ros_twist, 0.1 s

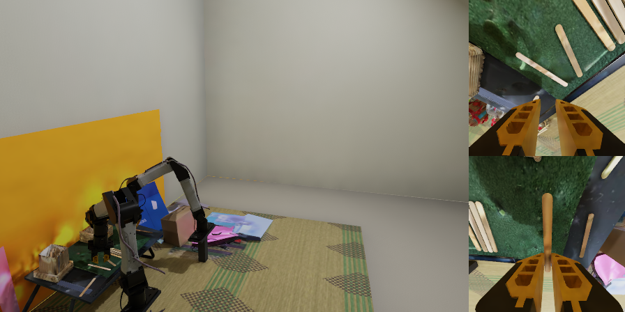R 300 -101 81, 9 -4 -100, 12 -99 5, 8. L 276 176 63, 13 -1 -99, -75 -66 -9, 20. Camera -665 1167 855, 30 -92 -25, -95 -31 0

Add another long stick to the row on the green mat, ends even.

right_twist: {linear: {x: -0.024, y: 0.109, z: -0.018}, angular: {x: 0.00, y: 0.01, z: -0.14}}
right_gripper: {position: 0.005}
left_twist: {linear: {x: -0.008, y: 0.108, z: -0.011}, angular: {x: 0.07, y: -0.02, z: -0.55}}
left_gripper: {position: 0.020}
